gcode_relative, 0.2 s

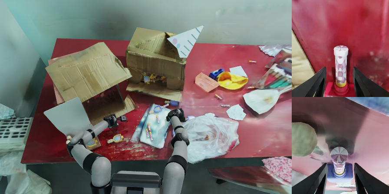R 573 -317 26, 7 -51 -86, 99 14 0, 39. L 487 240 29, 14 0 -99, -95 -28 -14, 39. Camera -98 -38 1332, 55 2 -83, 6 -100 1

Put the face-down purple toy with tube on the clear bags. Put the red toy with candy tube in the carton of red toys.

T1 G91 G1 X0.5 Y0.3 Z-3.7 A0.1 B0.1 C0.0 S26.5
T2 G91 G1 X0.3 Y0.2 Z-4.3 A-0.1 B-0.1 C0.3 S26.1
